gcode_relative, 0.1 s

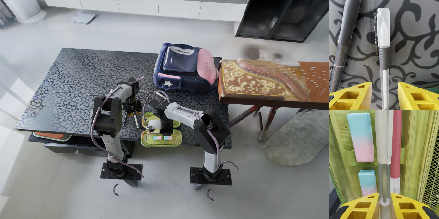R 209 5 58, -3 -4 -100, 100 4 -3, 10. L 328 205 41, -3 1 -100, 32 -95 -2, 25. Camera -175 -9 936, 52 3 -86, 5 -100 -1

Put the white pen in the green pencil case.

T1 G91 G1 X0.0 Y0.0 Z0.0 A0.0 B0.2 C0.0 S0.0
T2 G91 G1 X-0.1 Y0.0 Z0.4 A0.0 B0.0 C0.0 S24.1
